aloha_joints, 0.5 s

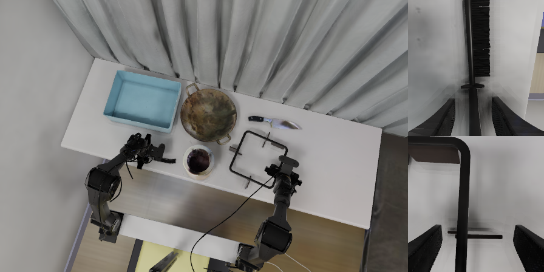R joints -12 105 -50 8 10 -12, 389 -377 61, 51 -9 -86, -16 -99 0, 75. L joints -10 112 -60 -1 44 79, 320 238 15, 1 0 -100, -100 -1 -1, 37. Camera 77 -96 1484, 26 7 -96, 24 -97 0
[-0.174, 1.954, -1.040, -0.018, 0.761, 1.387, 0.37, -0.218, 1.827, -0.867, 0.143, 0.176, -0.201, 0.75]

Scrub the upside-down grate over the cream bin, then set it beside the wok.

[-0.173, 1.881, -1.081, -0.017, 0.876, 1.385, 0.38, -0.218, 1.748, -0.916, 0.092, 0.322, -0.132, 0.75]
